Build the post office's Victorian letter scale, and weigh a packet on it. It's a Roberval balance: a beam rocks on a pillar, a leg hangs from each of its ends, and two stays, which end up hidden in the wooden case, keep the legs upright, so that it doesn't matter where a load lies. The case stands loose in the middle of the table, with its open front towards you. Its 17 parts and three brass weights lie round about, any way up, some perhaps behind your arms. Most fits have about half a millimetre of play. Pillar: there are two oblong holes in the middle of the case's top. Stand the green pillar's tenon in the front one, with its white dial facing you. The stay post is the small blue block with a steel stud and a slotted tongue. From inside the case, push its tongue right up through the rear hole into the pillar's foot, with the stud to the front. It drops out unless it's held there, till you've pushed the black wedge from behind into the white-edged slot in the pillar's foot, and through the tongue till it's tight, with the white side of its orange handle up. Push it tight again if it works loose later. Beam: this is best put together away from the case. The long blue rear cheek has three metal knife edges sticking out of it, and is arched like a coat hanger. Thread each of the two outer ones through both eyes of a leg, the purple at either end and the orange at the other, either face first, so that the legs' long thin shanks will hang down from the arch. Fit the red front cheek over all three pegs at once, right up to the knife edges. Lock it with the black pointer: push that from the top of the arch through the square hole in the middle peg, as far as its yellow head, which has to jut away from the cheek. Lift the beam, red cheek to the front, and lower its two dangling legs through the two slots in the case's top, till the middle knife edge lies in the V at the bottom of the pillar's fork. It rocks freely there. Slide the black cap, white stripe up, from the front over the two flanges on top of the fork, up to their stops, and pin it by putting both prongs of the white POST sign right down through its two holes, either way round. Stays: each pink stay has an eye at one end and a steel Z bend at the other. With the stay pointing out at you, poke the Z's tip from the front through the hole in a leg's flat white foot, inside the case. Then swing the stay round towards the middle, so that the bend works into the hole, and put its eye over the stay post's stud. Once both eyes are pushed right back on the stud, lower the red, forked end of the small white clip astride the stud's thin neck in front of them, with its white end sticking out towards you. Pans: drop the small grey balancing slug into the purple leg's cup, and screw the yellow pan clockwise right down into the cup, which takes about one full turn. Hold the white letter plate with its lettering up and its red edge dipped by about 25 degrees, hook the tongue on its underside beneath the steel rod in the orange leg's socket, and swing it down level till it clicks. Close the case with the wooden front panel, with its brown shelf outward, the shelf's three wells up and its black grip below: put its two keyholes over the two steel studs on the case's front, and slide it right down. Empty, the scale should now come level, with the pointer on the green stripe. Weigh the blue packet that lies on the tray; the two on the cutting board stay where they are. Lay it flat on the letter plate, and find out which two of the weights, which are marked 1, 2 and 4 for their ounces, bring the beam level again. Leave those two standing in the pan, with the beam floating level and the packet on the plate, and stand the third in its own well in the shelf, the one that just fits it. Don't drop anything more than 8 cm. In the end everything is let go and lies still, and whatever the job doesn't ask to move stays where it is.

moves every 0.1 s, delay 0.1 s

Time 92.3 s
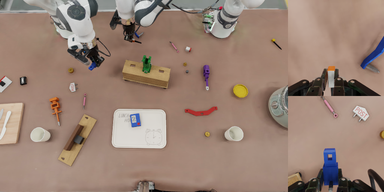C569 R431721384496600493416500555026e373591468 L480737436502600501529499596013e581611451

L568452478499487502490
L564454471499483502490
L559457461499477501490
L555458454499473500490
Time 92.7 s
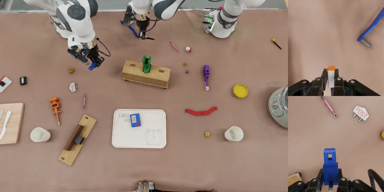C569 R431721384496600493416500555026e373591468 L500724429501600501517499598013e599598455

L548461449499469500490
L542463447499467501490
L535466446499465501490
L531469446500465500490
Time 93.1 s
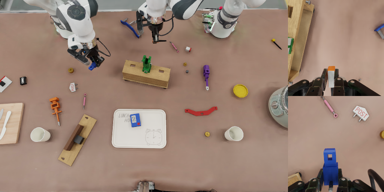C569 R431721384496600493416500555026e373591468 L515713413501600500488500599013e612594458

L526471446500465500490
L522472445500465500490
R500505492497501503490 L516472443500465500490
R500510485495501505490 L513473442500465500490
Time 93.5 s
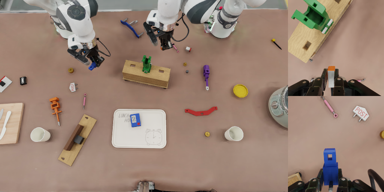C569 R431721384495600493416500555026e374591467 L527705395501600501452500588013e617592457

R509516481492503511490 L509475441500465500490
R520520480490505516490 L506478439500464500490
R540517488489507521490 L500483438500464500490
R554513496489509525490 L494489435500464499490
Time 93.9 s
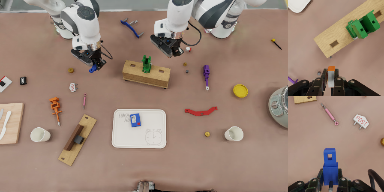C569 R432724380484597484417495556026e378592462 L532698382500600500428499569013e618593455

R565503510487509527490 L481499434501465499490
R572495520484509527490 L470507433501465498490
R572488531481507525490 L452522441501471498490
R568484538479506524490 L437533450501477498490
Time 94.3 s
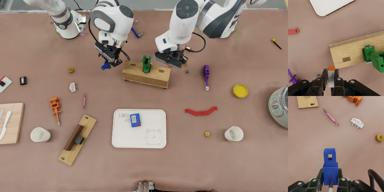C569 R448725385457587475425481563026e392597450 L530697366499600501409499541013e612596448

R563484542476503522490 L428541463501485498490
R559484544473501520490 L425544473500490498490
R556489540471497517490 L428540481500493498490
R554494536469495514490 L433535484499495499490
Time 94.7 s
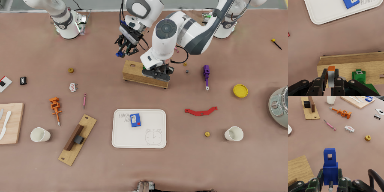C569 R466721400439568459430479568026e410607447 L514708358500600502404499528014e597605437

R552502524468491511490 L444529485499496499490
R550507514468488508490 L453525485498496500490
R549515500469484506490 L467525487498497499490
R549519491470482504490 L478527488499497499490
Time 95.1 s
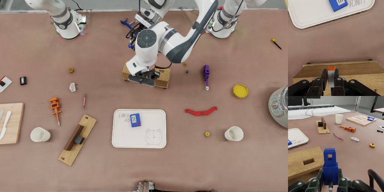C569 R481722409439546435424489564026e427620451 L500717357500600502404499526014e587614431

R548524482473479502490 L484525489498497500490
R547527477476478501490 L487522490498497500490
R543528475481478501490 L488514490498497500490
R540529476484477501490 L489508491498497500490
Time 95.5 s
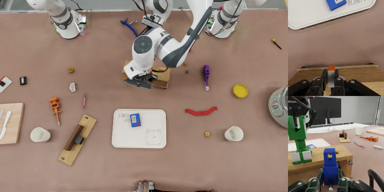C569 R494732404455526415411498546026e438633456 L498724357501600503404500526014e584617429

R535526479488480501490 L489504491498497501490
R530523482490482500490 L488502490498497501490
R521518483492487499490 L489502491498497501490
R514515483494491498490e507514508 L489503491498497500490
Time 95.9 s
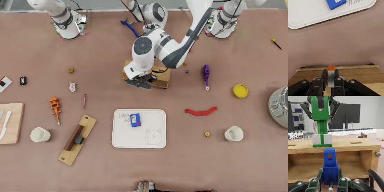C569 R502743397472517406404498528026e442642457 L498725357501600503403500526014e584618429

R509509485495495498490e505510508 L490503491497497500490
R508505487495496497490 L490503490497497500490
R509498493495497497490 L490503490497497500490
R510495498495497497490 L490503491498498500490
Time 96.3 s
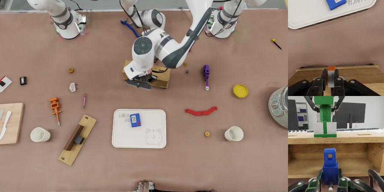C569 R502748392475516405403497525026e443645456 L498725357501600503403500526014e584618429

R510493500495497497490 L490503491498498500490
R510493501495497497490 L490503491498498500490
R510493501495497497490 L490503491498498500490
R509493501495497497490 L490503491498498500490
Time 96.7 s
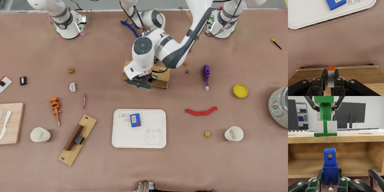C569 R502749392475516405403498525026e443645456 L498725357500600503403500526014e584618429

R509493500495497497490 L491503491498498500490
R509493500495497497490 L493503493
R509493500495497497490 L496503496
R509493500495497497490 L498501497
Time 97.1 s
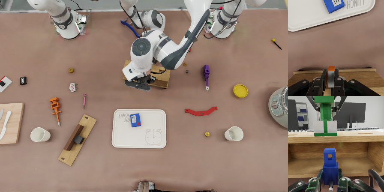C569 R502748392476516404403498524026e443645457 L496726355500600502403499525014e582620428

R507494501496498498490
R505496501497499499490
R502497501
R500498499
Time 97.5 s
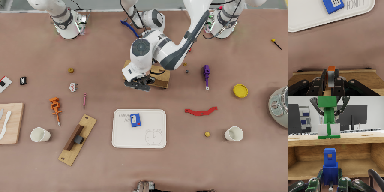C569 R504747392478514403403500523026e444646458 L495726355500600502403499524014e582620428

R499498499
R499498499
R499498499
R499498499
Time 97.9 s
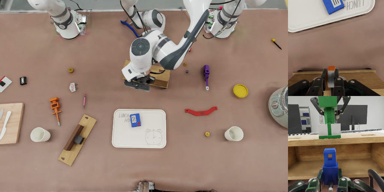C569 R504747392478513403403501523026e444646458 L495725355500600502403499524013e582620428

R499498499
hold
hold
hold
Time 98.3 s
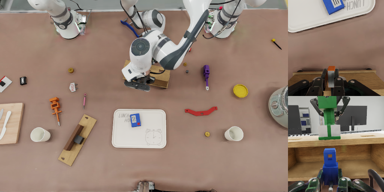C569 R504747392477513403403501523026e444646458 L495725355500600502403500524013e582620428

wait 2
R500501498
R500502495501500500490
R499503492
R499504493
R500504495
R500504497
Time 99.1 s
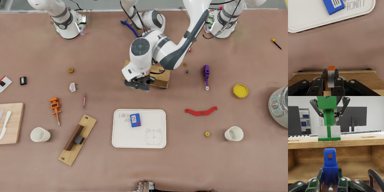C569 R504747390477511403403501523026e444646458 L496725355500600501403500524013e582620428

R501504498
R501504498
R501504498
R500504498
R500504498
R500504498
R500504498
R500504498
R500503498
hold
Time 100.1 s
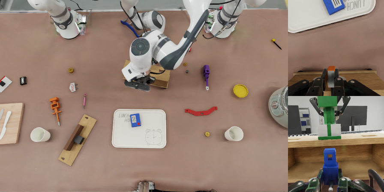C569 R504747390477512403403501523026e444646458 L496725354500600501403500524013e582620428

hold
hold
hold
hold
hold
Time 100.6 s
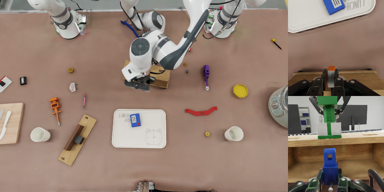C569 R504748389477513403403501523026e444646457 L496725354500600501403500524013e582620428

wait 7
R499498501
R499498500
R499498500
R499498500
R499498500
R499498500
hold
hold
R499499496
R498499492
R497499488
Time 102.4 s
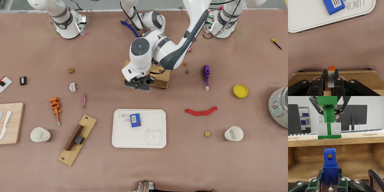C569 R504748389477513403403501523026e444646457 L496725355500600501403500524013e582620428

R496499485
R496500484
R496500484
R497501484
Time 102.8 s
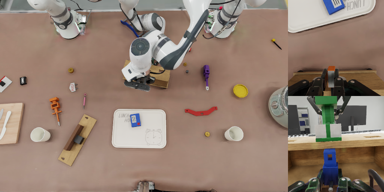C569 R503747385476512404403501524026e443646455 L496725355500600501403500524013e582620428

R497501485
R498501489
R498500490
R498500490
